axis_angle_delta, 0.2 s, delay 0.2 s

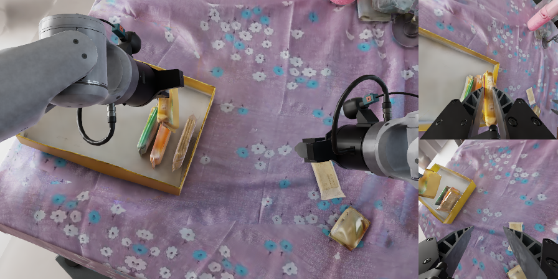R 390 -217 131, 35 38 -85, 22 -92 -32, 54. L 480 31 144, 29 -36 -88, -6 -93 36, 14. Camera 101 -4 859, 39 -5 -92, -3 -100 4

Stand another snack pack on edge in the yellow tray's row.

right position: -2.5 -5.1 -2.0; rotation: -0.88 -0.38 -0.28 9.3; gripper: 5.5
left position: 0.4 2.6 -0.4; rotation: 0.85 -0.01 -0.52 11.8; gripper: 1.0
